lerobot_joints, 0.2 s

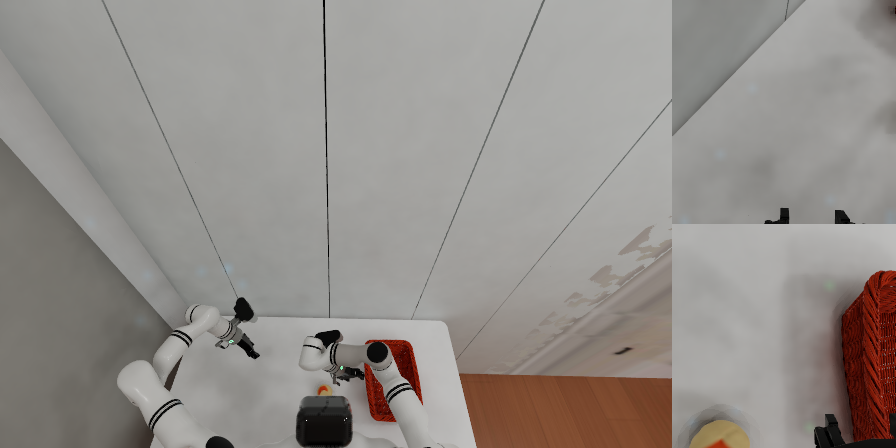R joints 95 114 28 53 79 -96 -101, 293 -95 118, 4 -44 -90, -4 -90 44, 51. L joints -45 -58 128 71 74 72 -143, 370 279 184, 5 -21 -98, -82 -57 9, 45. Camera -59 -17 1320, 69 -1 -73, -1 -100 1
{"right_j1.pos": 95.4, "right_j2.pos": 113.6, "right_j3.pos": 28.4, "right_j4.pos": 53.4, "right_j5.pos": 78.5, "right_j6.pos": -95.7, "right_j7.pos": -101.3, "right_grip.pos": 82, "left_j1.pos": -45.0, "left_j2.pos": -58.0, "left_j3.pos": 127.8, "left_j4.pos": 71.4, "left_j5.pos": 73.8, "left_j6.pos": 72.1, "left_j7.pos": -142.9, "left_grip.pos": 72}

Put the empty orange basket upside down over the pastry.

{"right_j1.pos": 95.0, "right_j2.pos": 114.3, "right_j3.pos": 26.8, "right_j4.pos": 52.8, "right_j5.pos": 77.9, "right_j6.pos": -96.4, "right_j7.pos": -102.2, "right_grip.pos": 81, "left_j1.pos": -45.0, "left_j2.pos": -58.0, "left_j3.pos": 127.8, "left_j4.pos": 71.4, "left_j5.pos": 73.8, "left_j6.pos": 72.1, "left_j7.pos": -142.9, "left_grip.pos": 73}
